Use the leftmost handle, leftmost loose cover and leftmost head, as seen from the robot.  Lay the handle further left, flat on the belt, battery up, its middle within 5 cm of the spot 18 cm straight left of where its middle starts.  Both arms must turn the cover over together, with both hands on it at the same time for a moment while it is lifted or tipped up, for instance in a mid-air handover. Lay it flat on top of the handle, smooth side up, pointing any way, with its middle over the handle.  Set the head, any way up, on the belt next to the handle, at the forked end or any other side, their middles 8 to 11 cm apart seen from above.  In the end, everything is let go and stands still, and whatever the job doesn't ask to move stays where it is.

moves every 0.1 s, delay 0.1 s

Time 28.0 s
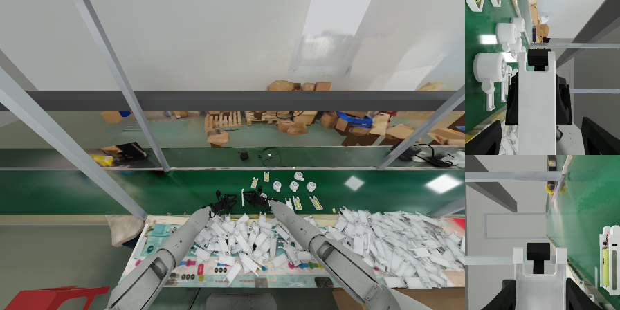C542 R515700370409502541501600498036e586641259 L505699361590500544500400501061e429644247 E500542

R497496501 L499496503
R497496501 L500497502
R497496501
R498497500 L501498500
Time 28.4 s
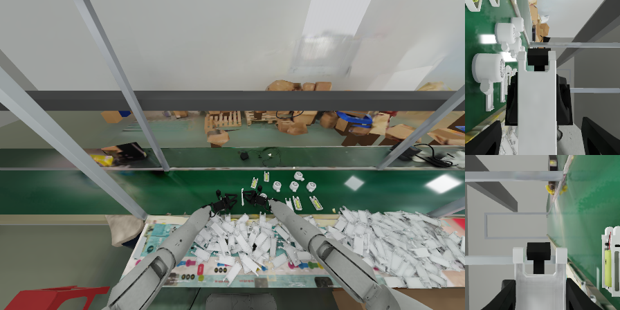C542 R515699370409501541501600499036e586641259 L505698362590500544500400500061e429643248 E500542

hold
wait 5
L507500498
L513500495
L514500494
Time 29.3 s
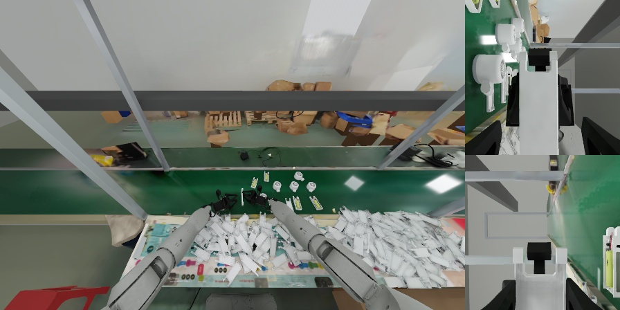C542 R515699370409501541500600499036e586641259 L506698362589501545501400499061e429644248 E500542

L515498495
L513501494
L511502495
L509501496
